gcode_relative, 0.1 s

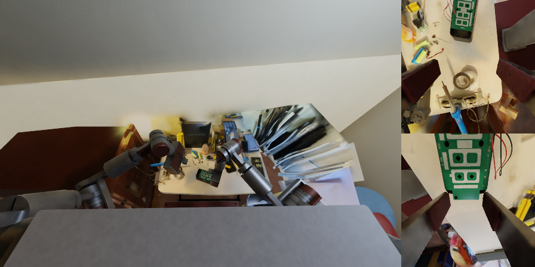R 353 -95 53, 0 1 -100, 93 -36 0, 47. L 391 100 136, -6 -29 -95, -98 19 0, 77. Base. Camera 61 3 890, 61 -1 -79, -1 -100 0

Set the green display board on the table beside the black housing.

T1 G91 G1 X1.0 Y-0.3 Z-0.8 A0.0 B0.0 C0.0 S47.1
T2 G91 G1 X0.0 Y0.0 Z0.0 A0.0 B0.0 C0.0 S76.9
